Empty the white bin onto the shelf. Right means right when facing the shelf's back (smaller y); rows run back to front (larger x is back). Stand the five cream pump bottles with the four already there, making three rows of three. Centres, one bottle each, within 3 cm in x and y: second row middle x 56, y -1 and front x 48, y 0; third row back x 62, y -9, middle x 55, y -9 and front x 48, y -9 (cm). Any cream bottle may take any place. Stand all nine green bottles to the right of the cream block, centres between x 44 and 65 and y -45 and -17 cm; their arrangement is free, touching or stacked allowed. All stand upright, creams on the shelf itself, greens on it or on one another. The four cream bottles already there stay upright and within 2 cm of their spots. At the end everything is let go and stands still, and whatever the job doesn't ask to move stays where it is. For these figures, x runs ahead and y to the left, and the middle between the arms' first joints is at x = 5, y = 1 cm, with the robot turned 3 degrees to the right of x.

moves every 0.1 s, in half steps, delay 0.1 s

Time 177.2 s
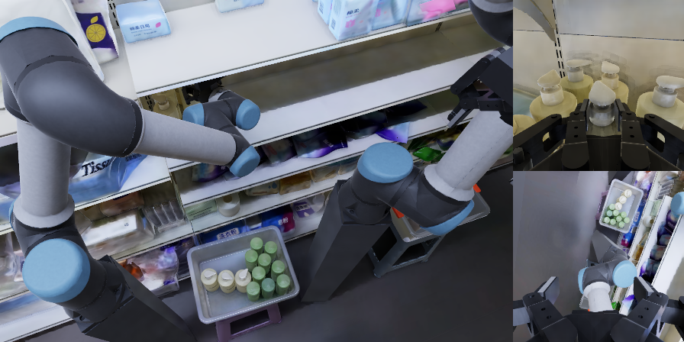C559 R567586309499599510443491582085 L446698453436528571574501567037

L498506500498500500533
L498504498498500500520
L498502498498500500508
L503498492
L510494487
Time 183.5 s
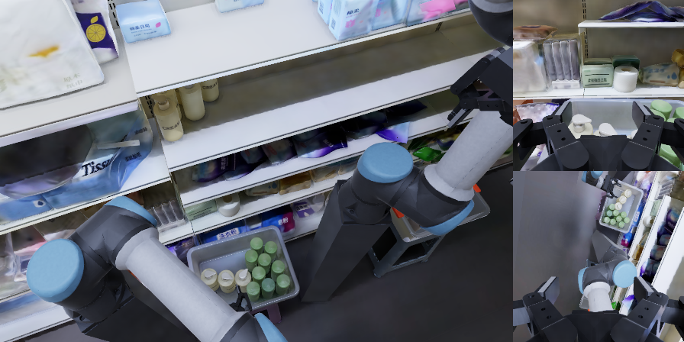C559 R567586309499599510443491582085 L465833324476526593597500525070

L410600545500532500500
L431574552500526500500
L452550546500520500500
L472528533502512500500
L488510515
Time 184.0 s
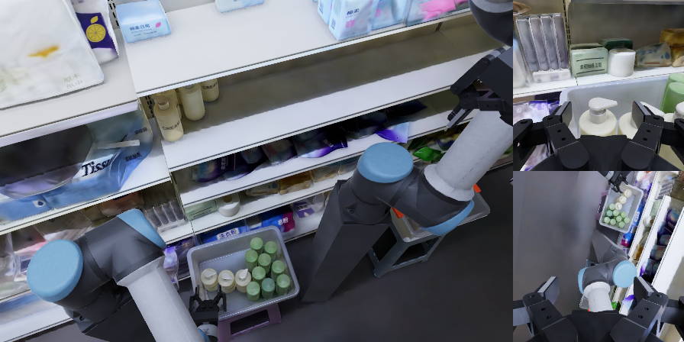C559 R567586309499599510443491582085 L451850334495526596600500505070

L496500503
hold
hold
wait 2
L499510504498498500476
L499520508498496500476
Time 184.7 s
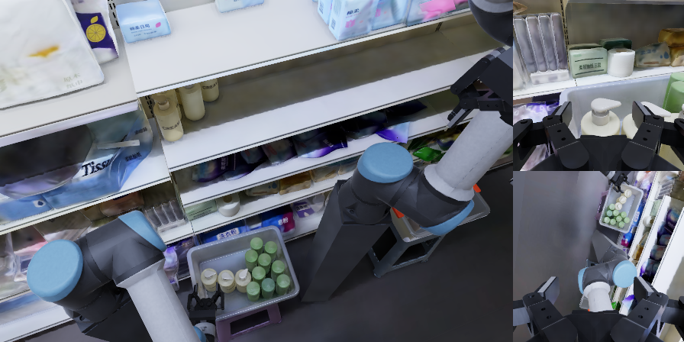C559 R567586309499599510443491582085 L450850335495526597600500505068

L500526512500494500478
L500526514500494500493
L500526514
L500528514500496500500
L500526514500496500500
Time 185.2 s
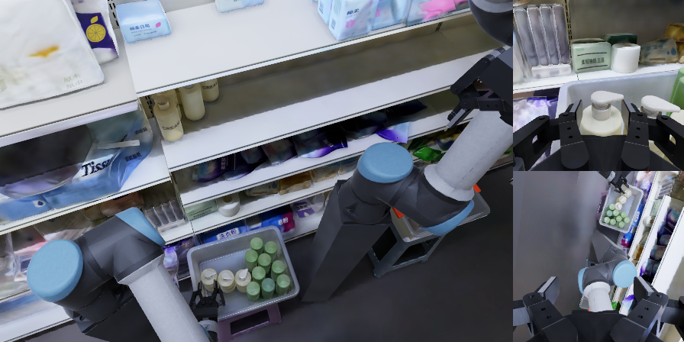C559 R567586309499599510443491582085 L450856337492526596600500509046

L500524516500494500500
L497518520
L499514520
L499510520
L499510520
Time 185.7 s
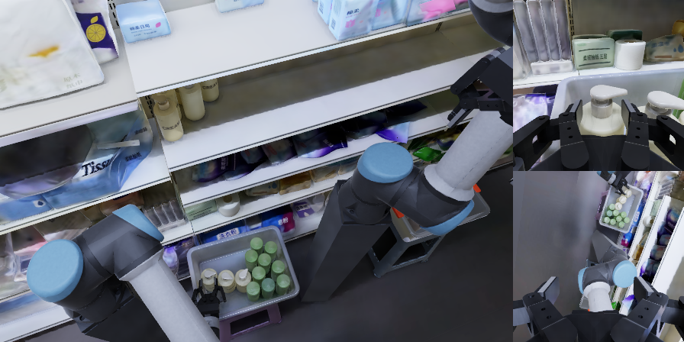C559 R567586309499599510443491582085 L450860341489526596599500511046

L497508520
L497506520
L498504516
L498504514
L499504508500498502460
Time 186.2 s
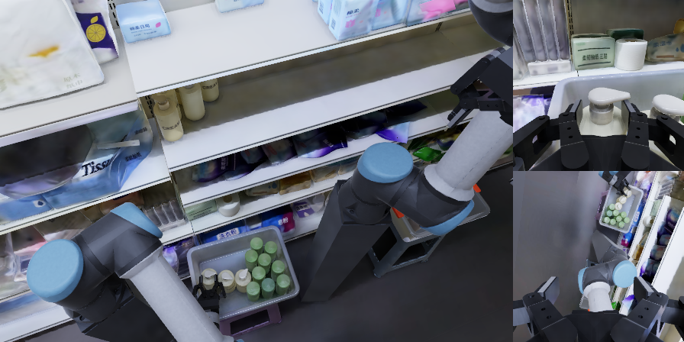C559 R567586309499599510443491582085 L449861345489526596599500511046

L499502504500498502460
L500502502500500500460
L502500498500500500471
L502500498500500500472
L502500498500500500472
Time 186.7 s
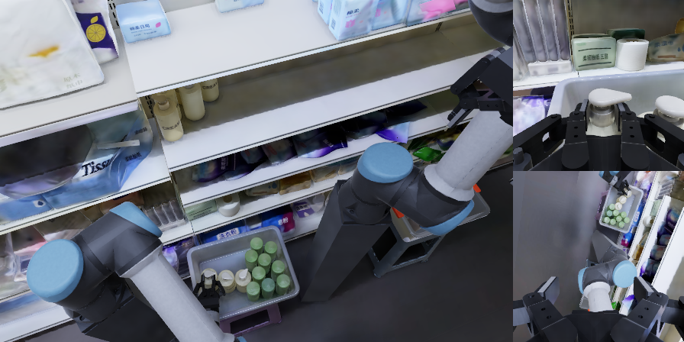C559 R567586309499599510443491582085 L449861346488526596599500512028

hold
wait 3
L500492500
L500484500
L500474500
L500470500
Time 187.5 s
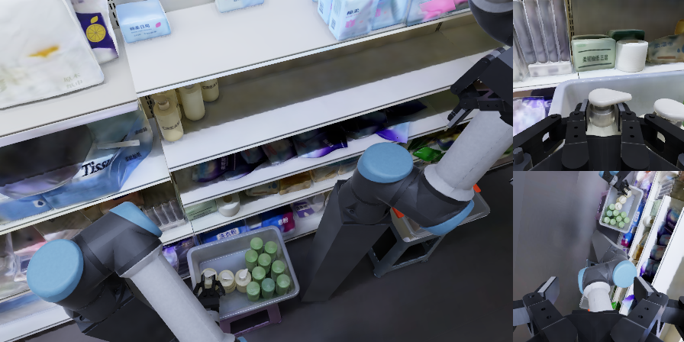C559 R567586309499599510443491582085 L449859345488526596599500512028

L500466500
L500464500
L502464498
L502466498
L502466498500492500490
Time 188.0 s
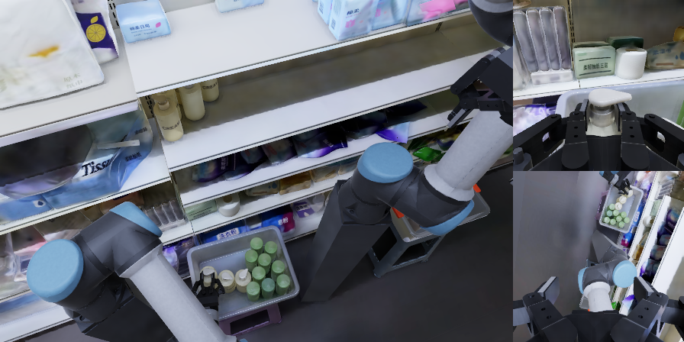C559 R567586309499599510443491582085 L449852345488526596599500512028

L500466500500484500490
L500464500500478500490
L498464500500480500490
L498472500502486500490
L498472502502486500490
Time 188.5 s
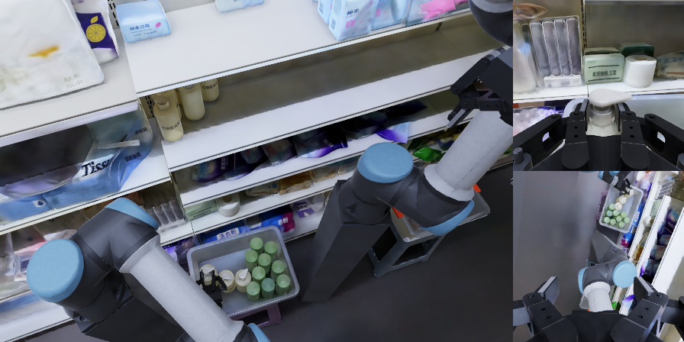C559 R567586309499599510443491582085 L449845345476526593597500525028

L498470502502482502490
L498464500500478500490
L498464498500478500490
L498474500500484500490
L500474500500484502490
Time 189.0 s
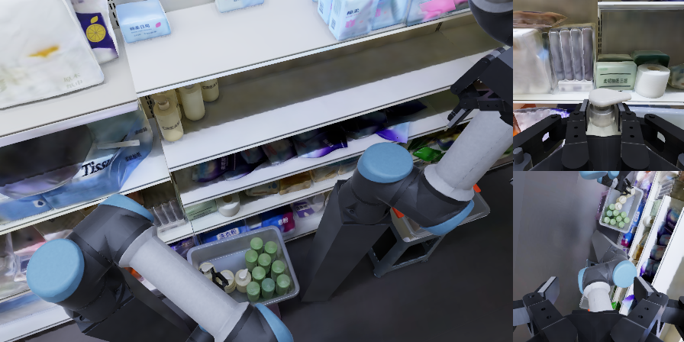C559 R567586309499599510443491582085 L449839345463526589592499538028

L498470502500484502490
L500464500500478500490
L498462500500478500490
L498474500500484500490
L498472500500486500490
